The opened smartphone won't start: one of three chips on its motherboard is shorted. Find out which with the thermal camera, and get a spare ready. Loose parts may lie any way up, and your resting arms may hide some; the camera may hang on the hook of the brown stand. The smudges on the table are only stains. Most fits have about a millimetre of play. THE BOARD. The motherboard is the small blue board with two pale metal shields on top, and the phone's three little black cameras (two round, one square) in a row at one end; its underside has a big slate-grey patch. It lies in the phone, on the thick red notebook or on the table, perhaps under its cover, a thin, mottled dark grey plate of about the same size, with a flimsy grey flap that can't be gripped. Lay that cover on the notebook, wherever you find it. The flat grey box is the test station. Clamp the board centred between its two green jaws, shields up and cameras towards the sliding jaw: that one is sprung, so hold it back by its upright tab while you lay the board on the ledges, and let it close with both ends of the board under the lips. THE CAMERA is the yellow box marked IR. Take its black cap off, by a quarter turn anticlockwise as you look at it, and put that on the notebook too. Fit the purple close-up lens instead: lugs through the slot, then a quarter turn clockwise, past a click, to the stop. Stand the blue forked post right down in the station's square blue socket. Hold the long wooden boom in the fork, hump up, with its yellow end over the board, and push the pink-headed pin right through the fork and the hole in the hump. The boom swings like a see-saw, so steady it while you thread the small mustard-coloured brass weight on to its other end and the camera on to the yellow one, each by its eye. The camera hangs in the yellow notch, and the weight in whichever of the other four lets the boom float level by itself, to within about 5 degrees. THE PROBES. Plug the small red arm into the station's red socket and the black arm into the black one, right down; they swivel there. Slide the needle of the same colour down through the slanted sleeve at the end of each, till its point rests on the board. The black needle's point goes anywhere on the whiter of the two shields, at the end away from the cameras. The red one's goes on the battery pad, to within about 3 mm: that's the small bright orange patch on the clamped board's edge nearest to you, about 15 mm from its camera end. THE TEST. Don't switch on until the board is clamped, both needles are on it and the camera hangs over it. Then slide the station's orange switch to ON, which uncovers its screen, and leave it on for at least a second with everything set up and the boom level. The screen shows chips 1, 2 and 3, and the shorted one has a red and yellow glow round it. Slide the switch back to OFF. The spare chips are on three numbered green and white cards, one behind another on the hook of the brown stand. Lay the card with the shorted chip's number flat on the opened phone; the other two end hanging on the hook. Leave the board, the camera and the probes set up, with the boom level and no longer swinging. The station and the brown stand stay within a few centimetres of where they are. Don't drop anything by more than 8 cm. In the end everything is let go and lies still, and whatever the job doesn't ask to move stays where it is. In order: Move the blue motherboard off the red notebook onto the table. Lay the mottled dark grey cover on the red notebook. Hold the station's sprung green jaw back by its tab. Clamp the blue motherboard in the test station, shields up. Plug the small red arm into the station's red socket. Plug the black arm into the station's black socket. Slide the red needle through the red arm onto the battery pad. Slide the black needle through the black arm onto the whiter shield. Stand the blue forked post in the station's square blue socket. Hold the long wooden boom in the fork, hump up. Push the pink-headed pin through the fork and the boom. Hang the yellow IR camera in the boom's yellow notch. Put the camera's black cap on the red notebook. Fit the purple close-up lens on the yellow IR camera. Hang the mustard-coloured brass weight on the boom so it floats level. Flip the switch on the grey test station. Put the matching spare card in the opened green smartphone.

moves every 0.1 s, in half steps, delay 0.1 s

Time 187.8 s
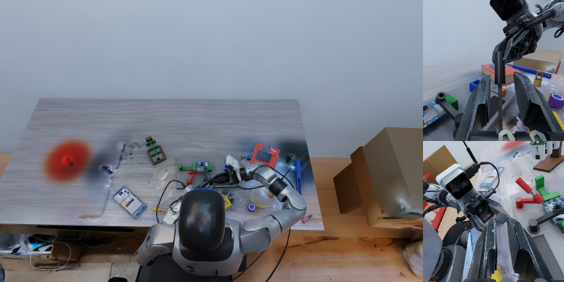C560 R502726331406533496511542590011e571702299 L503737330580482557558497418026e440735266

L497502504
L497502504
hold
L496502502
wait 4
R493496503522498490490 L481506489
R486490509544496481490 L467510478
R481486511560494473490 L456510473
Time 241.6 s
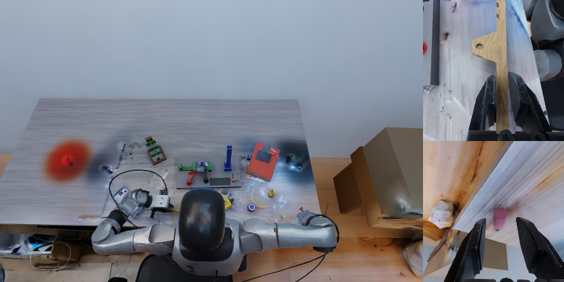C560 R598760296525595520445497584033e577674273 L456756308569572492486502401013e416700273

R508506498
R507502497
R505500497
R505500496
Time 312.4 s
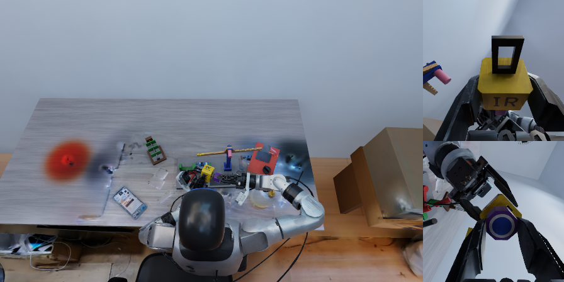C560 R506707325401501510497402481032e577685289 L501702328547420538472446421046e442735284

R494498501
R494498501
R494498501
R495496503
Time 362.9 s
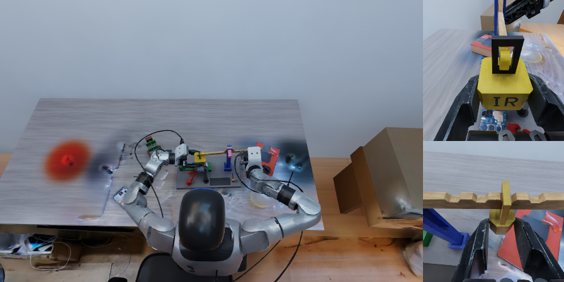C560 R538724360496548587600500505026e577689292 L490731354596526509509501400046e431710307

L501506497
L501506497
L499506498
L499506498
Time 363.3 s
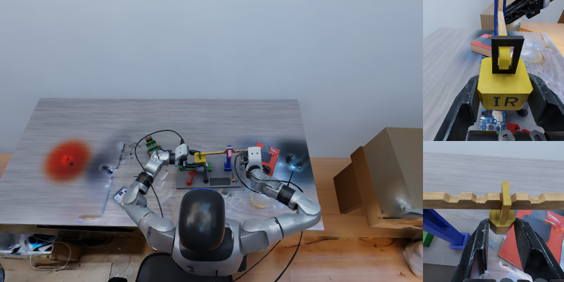C560 R538724360495548587600500505026e577689292 L490731354596527509509501400046e431710307

L499506498
L499506498
L499506498
L502506499
L502502499
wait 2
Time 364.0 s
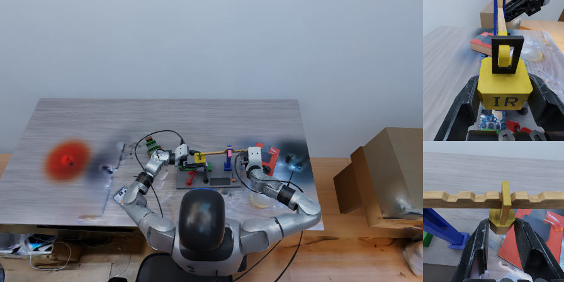C560 R538725360496548587600500505026e577689292 L490732354596528509509502400046e431710307

L500500500500500500530
L500500500500500500530
L500500500500500500525
L500500500500500500506
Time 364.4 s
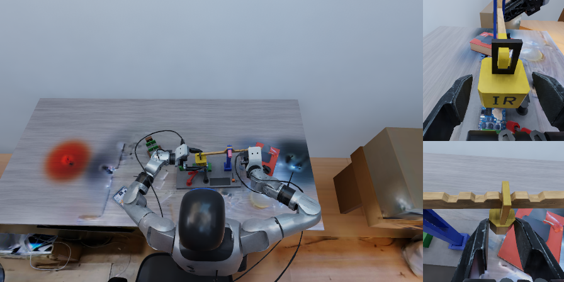C560 R538724360496548588600500505026e577689292 L490732354596528509509502400072e431709307

hold
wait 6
L484496499
L468492498
L458488496
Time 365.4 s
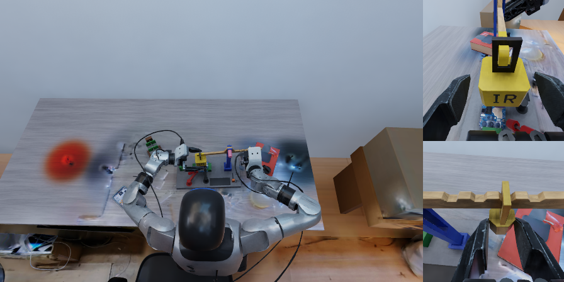C560 R538724360496548588600500505026e577689292 L488731354595529509509502400074e430709307

L456486497
L456484497
L454484498
L485460492523494511461
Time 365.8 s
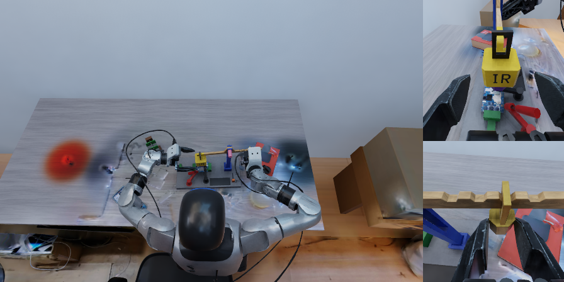C560 R538724360496548588600500505026e577689292 L481729353595529509508502400074e427706304

L517436485546490527461
L544428476563490534475
L556434477567492532494
L552448484570490526500
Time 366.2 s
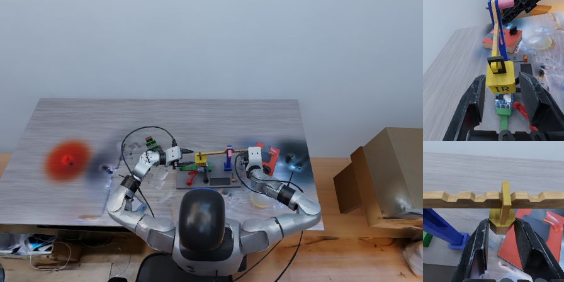C560 R538724360496548588600500505026e577689292 L482719352589538524512531406037e422699300

L548458488574488524500e494494487
L545474492575484522500e497508495
L541476498578482520500
L537488502578478518500
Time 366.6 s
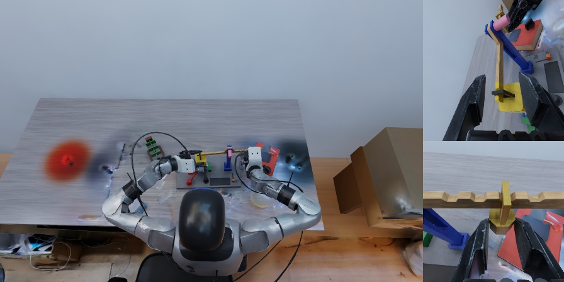C560 R538724360496548588600500505026e577689292 L492711351580534549510574433037e421698298

L533504504575476517500
L526520507573472518500
L520528508574470520500
L512540510573466522500
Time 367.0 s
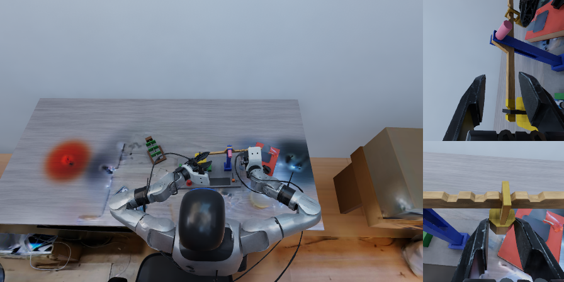C560 R538724360496548588600500505026e577689292 L498712352570515570508596472037e426704303

L504546509574464524500
L496530506551474518500e542558513
L491512504528484511500e517532498
L494498501511494504500
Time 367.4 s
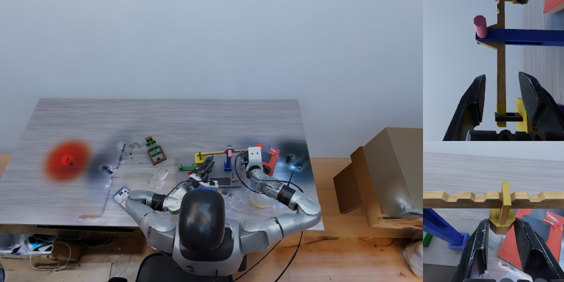C560 R538724360496548588600500505026e577689292 L499718353558500581500600501037e433713307

L501496497
L501498497
L502498495
L502498495
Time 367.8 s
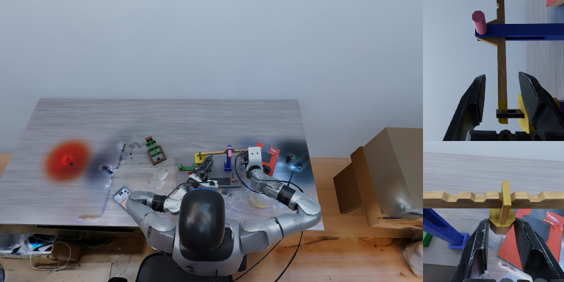C560 R538724360496548588600500505026e577689292 L498717353557498582498600503037e433714307

L502498495
L503498496
L503498496
L503500496
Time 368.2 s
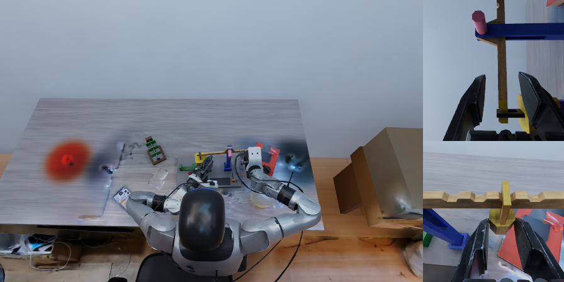C560 R538724360496548588600500505026e577689292 L498717353557498582498600504037e434714307

hold
L509500509
L516500519
L519500526
L515500526
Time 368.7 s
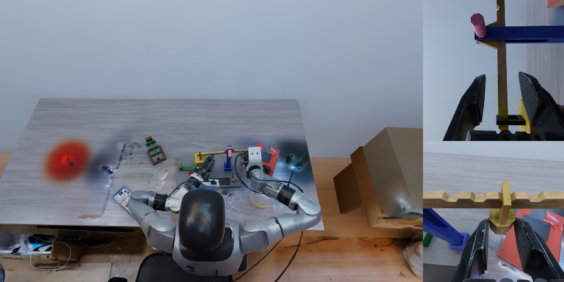C560 R538724360496548588600500505026e577689292 L500717355557498582498600504037e435714308

L512500521
L507498514
L506498513
L507498510
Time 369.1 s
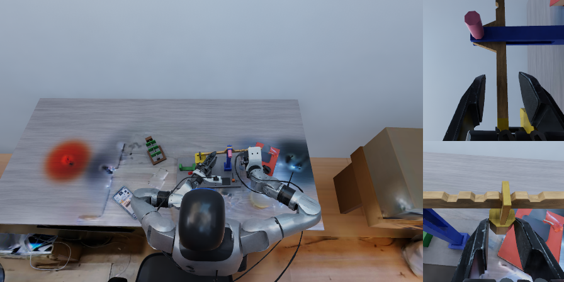C560 R538724360496548588600500505026e577689292 L502718358557498582498600504037e437714310

L508498512
L508498512
L506496513
L507496510
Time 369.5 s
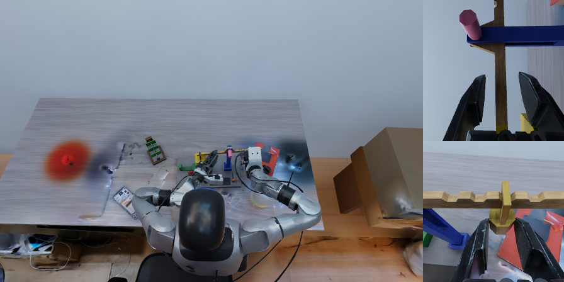C560 R538724360496548588600500505026e577689292 L503718360557498582498600504037e438714311

L503496507
L503494505
L502494504
L501494502
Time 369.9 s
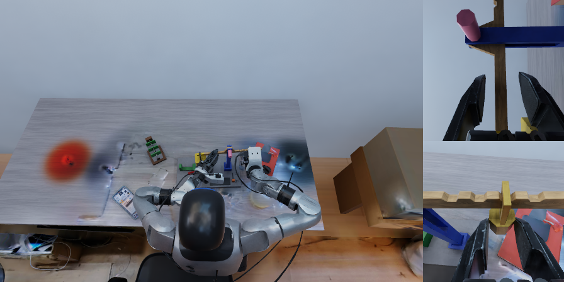C560 R538724360496548588600500505026e577689292 L504718361557498582498600504037e439714311

L501496502
L501496502
L501496502
L501494502
L501494502
L500496500
L500496500
L502494499
L502496499
L502496499
L503496501
L502496499
L502496499
L500496500
L500496500
L501496502
L501496502
L501496502
L500496500
L500496500
L500496500
L502496499
R500500500500500500527 L500496500499498498492
R500500500500500500527 L500496500501498497492
R500500500500500500522 L502496499501500497495
L502494499
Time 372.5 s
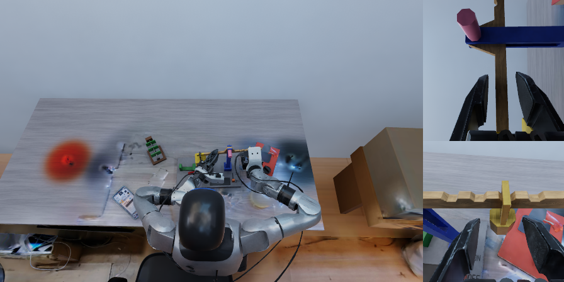C560 R538724360496548588600500505052e577689292 L504718361557498582498600503029e439714311

L503496501
L501496502
L499496503
L498496501
L498496501
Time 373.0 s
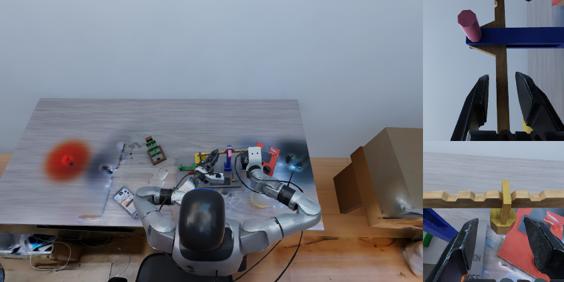C560 R538724360496548588600500505052e577689292 L504718361557498582498600503029e439714311

hold
hold
hold
hold
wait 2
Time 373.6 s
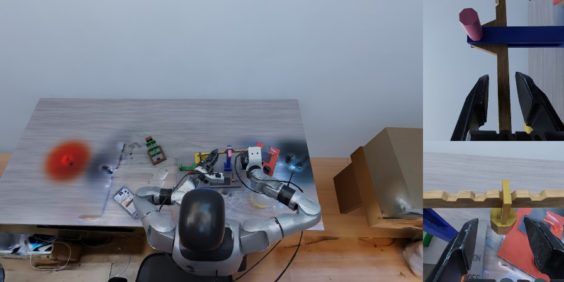C560 R538724360496548588600500505052e577689291 L504718361556498582499600504029e439714311

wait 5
R500492487 L491500486
R501484470 L482500473
R500478462 L479500466
R497480466 L482502467
R496484473 L484502472
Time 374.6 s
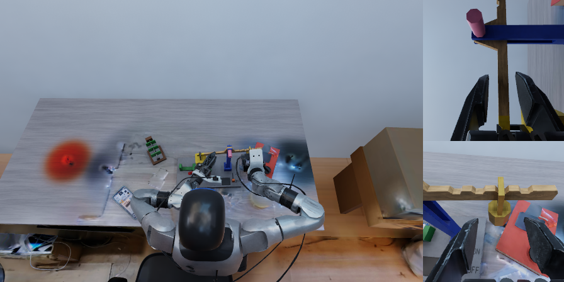C560 R539722356496548588600499505052e578686288 L501718357556497583499600503029e436715309

R498490483 L491502482
R499492485 L493502486
R501494484 L491504486
R501494484 L491504486
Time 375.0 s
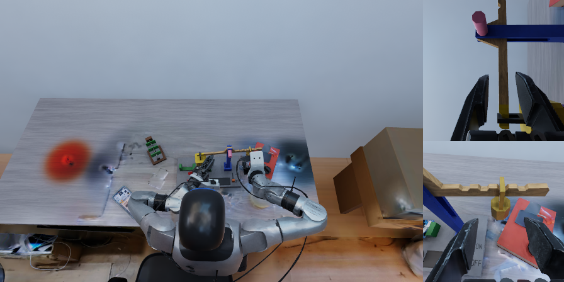C560 R539720353496548588600499505052e578683286 L499717354557497582500600504029e434715307

R500496487 L493504486
R499496489 L494504487e493510486
R501496488 L494506487e492510484
R501496488 L493502490
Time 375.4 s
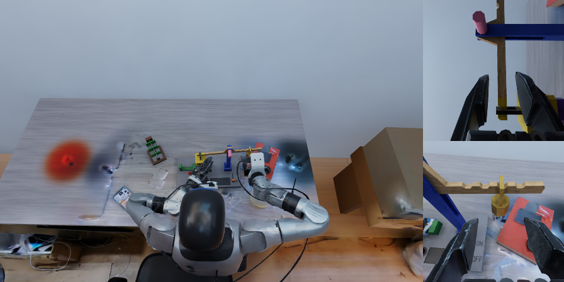C560 R539718351496548588600500505052e578681284 L497718352556498583500600503029e433715305

R502498490 L497496493
R501500493 L497500495
R503502496 L498502496
R501502497 L501504497
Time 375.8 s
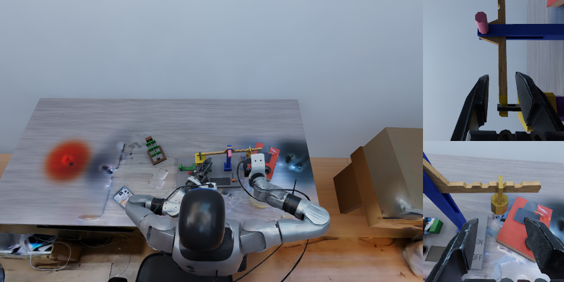C560 R539718350496547588600499505052e578680283 L497717351556497582500600504029e432716304

L499504498
R501504497 L499504498
R501502497 L501504497
L499504498
R501504497 L499504498
L501506497
L499506498
R501504497 L499504498
R504504498 L501504497
R502502499 L499504498
L501504497
L501504497
L501504497
L501506497
L501506497
L501504497
L501504497
L501504497
L501504497
L501504497
L501504497
L501506497
L500504500
hold
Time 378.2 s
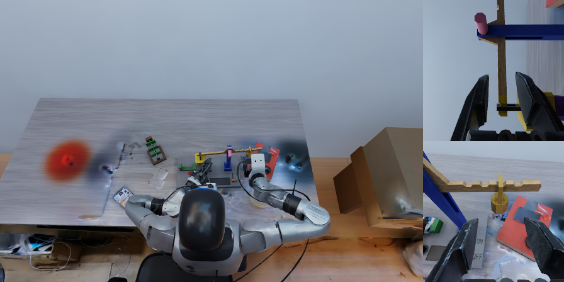C560 R539718350496548588600500505052e578680283 L497718351557497582499600504029e432716304

hold
R501510497495486476476
R500520496488472452476
R503524492484458439487
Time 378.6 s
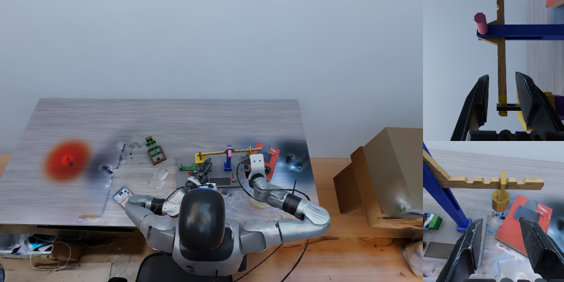C560 R538719349495550586599493510035e578680283 L497718351557497582499600504029e432716304

R509526487483452437500
R515524481482448440500
R516520479484446443500
R517518476484442448500
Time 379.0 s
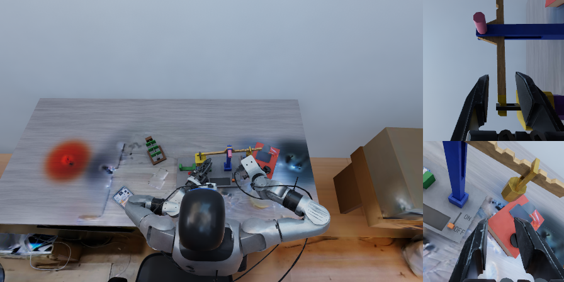C560 R539724345487563577580461545028e577678283 L497718351557497582499600504029e432716304

R517514476485440450500
R515512475488436452500
R512512474491434453500
R507514474492432457500
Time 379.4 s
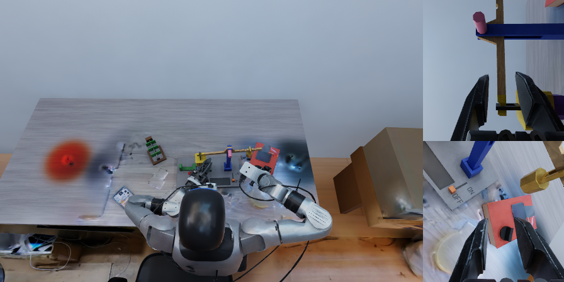C560 R542727340481573566550450570028e577675281 L497718351556497582499600504029e432716304

R503514474493428459500
R499516476495428458500
R498516479498428459500
R495518480500428458500
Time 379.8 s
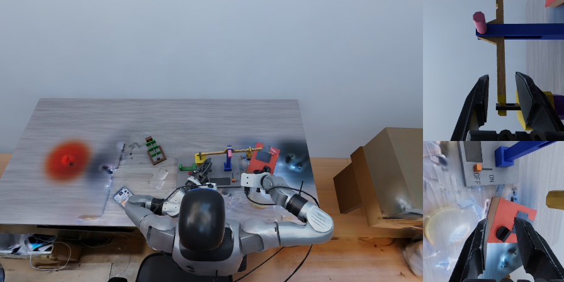C560 R542730334473582551497447585028e577674278 L497718351556497582499600504029e432716304

R495520480500430460500
R491524486502430459500
R488526488505430460500
R481528494509432458500
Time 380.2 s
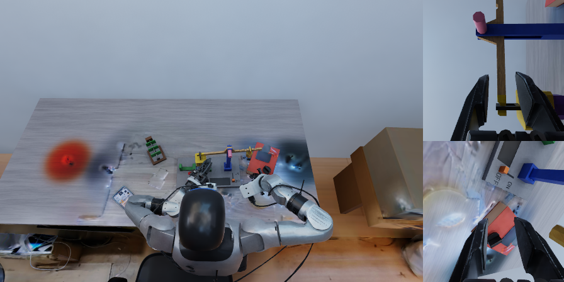C560 R541734331473588540451452572028e577676281 L497718351556497582499600504029e432716304

R479530497511434455500
R470532503513434454500
R466530508518436454500
R460532513520438450500e489572559
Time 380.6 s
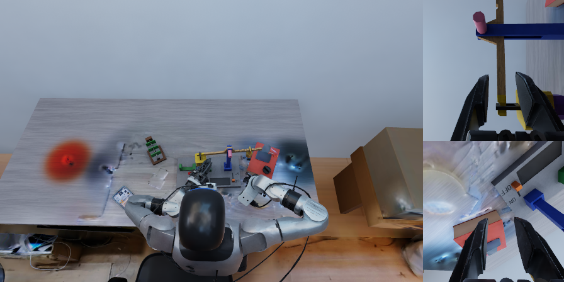C560 R537740331481591537416465542028e577684289 L497718351556497582499600504029e432716304

R456534519522440449500e478578564
R449532532527442449500
R451530541531446445500
R472522525521468461500
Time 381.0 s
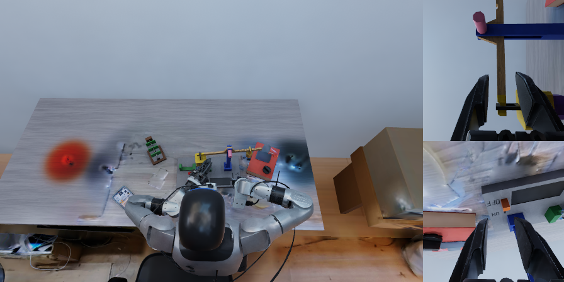C560 R527746335492589544401489504028e572695299 L497718351556497582499600504029e432716304

R494510512512486479500
R507500505505498493500
hold
hold
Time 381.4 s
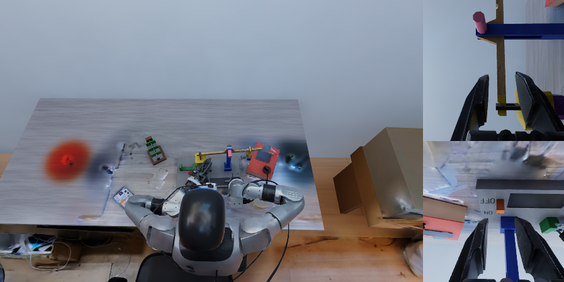C560 R527748337497588548400498498028e569699303 L497718351556497582499600504029e432716304

hold
hold
hold
hold
R496508506
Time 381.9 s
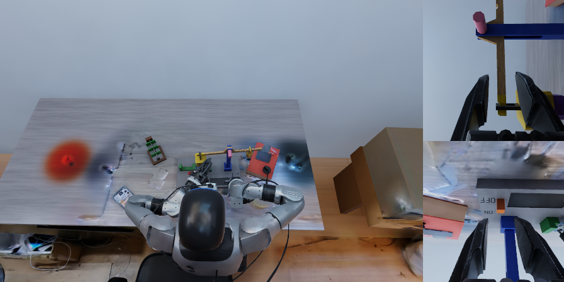C560 R527748337497588548400498498028e569699304 L497718351556497582499600504029e432716304

R496520511
R499526516
R502524513
R501520511498502501500
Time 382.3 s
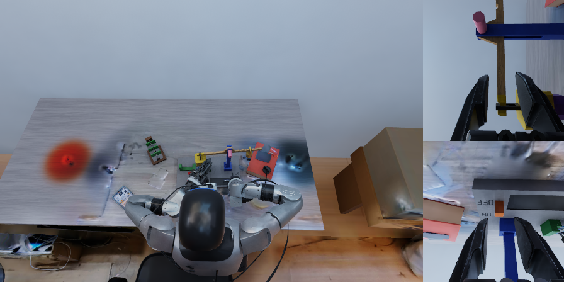C560 R526750339497587549400498497028e568700304 L497718351556497582499600504029e432716304

R501514506
R500512504
R500514504
R499516507
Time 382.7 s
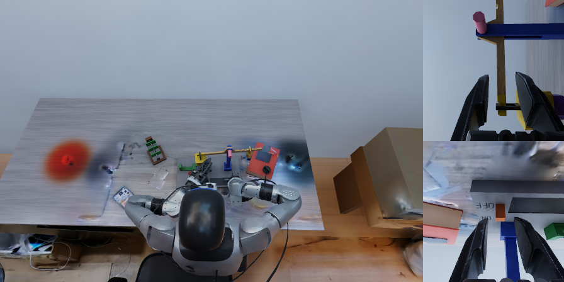C560 R526753340497588548400498498028e567702305 L497718351556497582499600504029e432716304

R501516506
R500512504
R501506502
hold
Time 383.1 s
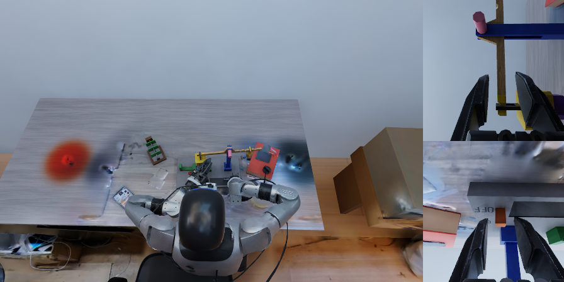C560 R526755341497588548400498498028e566702305 L497718351556497582499600504029e432716304

hold
hold
R500502500498500501472
R500502500498500501472
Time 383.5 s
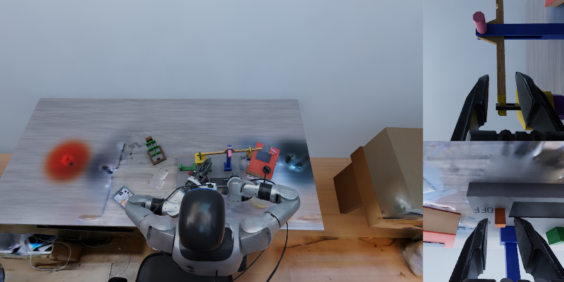C560 R526755341497588548400498498014e566702305 L497718351556497582499600504029e432716304

R500502500498500501486
R497500499499500503489
R499500498501500502489
R499500498501500502489
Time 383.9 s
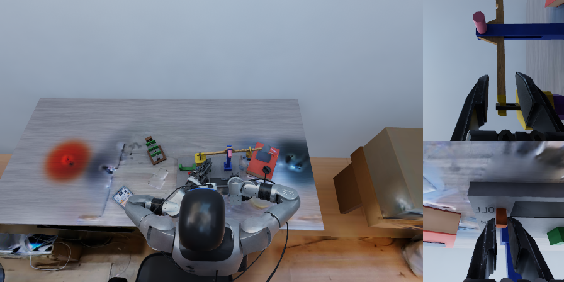C560 R526755341497588548400498498012e566702305 L497718351556497582499600504029e432716304

hold
hold
hold
hold
hold
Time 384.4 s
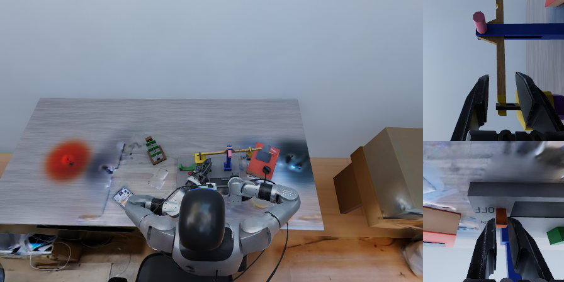C560 R526755341497587548400497498012e566702305 L497718351556497582499600504029e432716304

hold
R497502504
R498500510
R498500514
R499500516
R500500518
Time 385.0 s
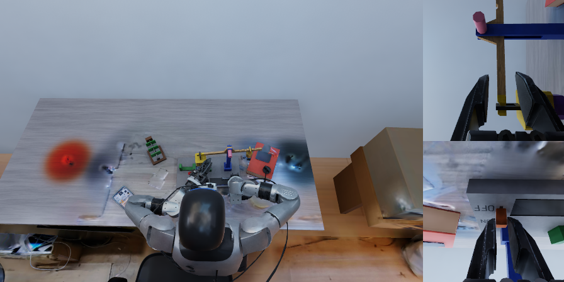C560 R526755343496587549400497498012e566702305 L497718351556497582499600504029e432716304

R499500516
R499500516
R499500516
R499500516
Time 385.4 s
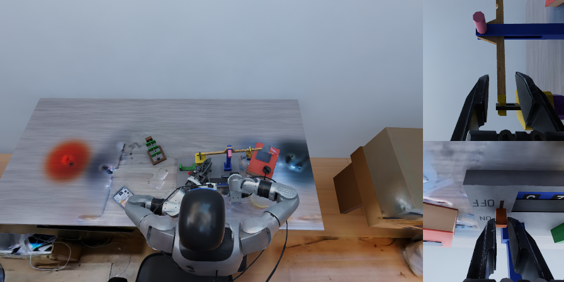C560 R526755345496587549400497498012e565702306 L497718351556497582499600504029e432716304

R499500516
R500500518
R499500516
R499500516
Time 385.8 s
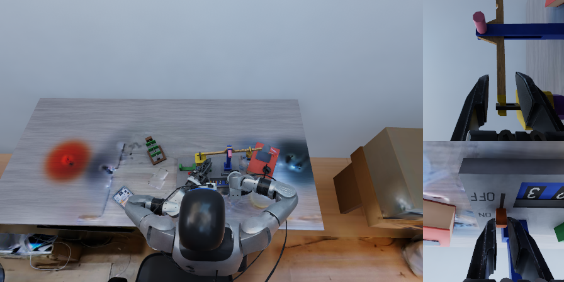C560 R526755348496587549400497498012e564701307 L497718351556497582499600504029e432716304

R500500518
R499500516
R498500510
R500500504
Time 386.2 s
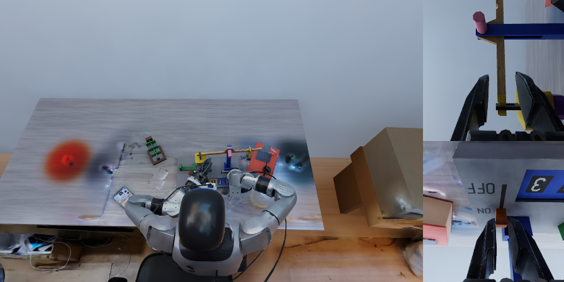C560 R526755351496587549400497498012e563701308 L497718351556497582499600504029e432716304

hold
hold
hold
hold
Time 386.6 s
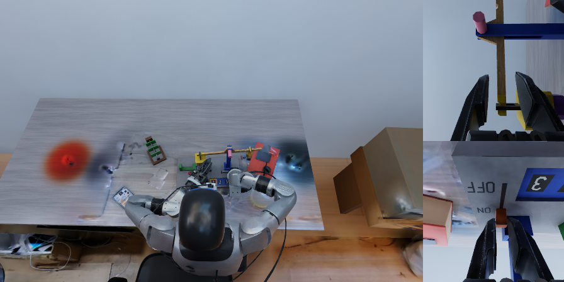C560 R526755351496587549400497498012e563701308 L497718351556497582499600504029e432716304

hold
hold
hold
hold
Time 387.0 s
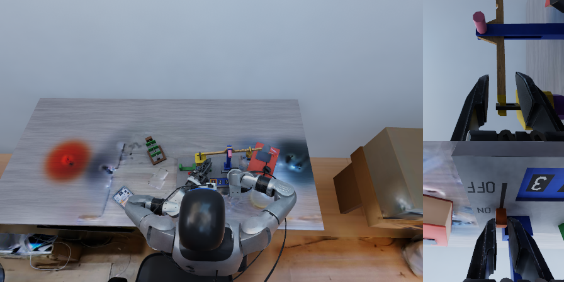C560 R526755351496587548400497498012e563701308 L497718351556497582499600504029e432716304

hold
hold
hold
hold
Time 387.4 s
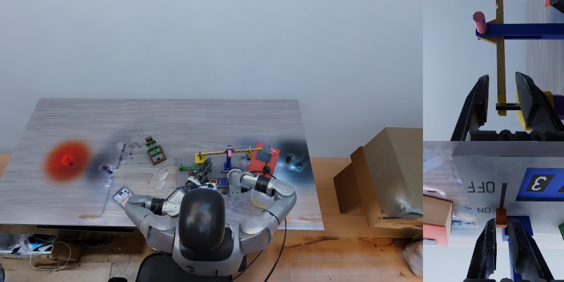C560 R526755351496587548400497498012e563701309 L497718351556497582499600504029e432716304

hold
hold
hold
hold
